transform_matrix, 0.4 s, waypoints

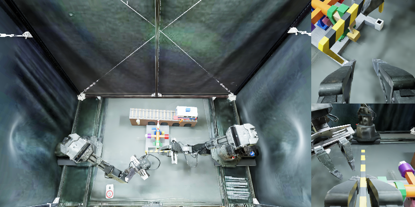R -23 -19 129, 1 96 -26, 100 -1 -1, 7. L -67 49 84, 54 -57 -62, -79 -60 -13, 26. Camera -228 7 1228, 44 0 -90, 0 -100 0
right matrix: 0.014 1.000 0.010 -0.023 0.264 -0.013 0.965 -0.019 0.965 -0.011 -0.264 0.129; gripper: 0.007
left matrix: 0.303 -0.787 0.538 -0.067 -0.558 -0.604 -0.569 0.049 0.772 -0.128 -0.622 0.084; gripper: 0.026

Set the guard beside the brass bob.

right matrix: 0.016 1.000 0.011 -0.023 0.267 -0.015 0.964 -0.018 0.964 -0.012 -0.267 0.121; gripper: 0.000
left matrix: 0.304 -0.786 0.538 -0.066 -0.554 -0.605 -0.572 0.045 0.775 -0.124 -0.619 0.086
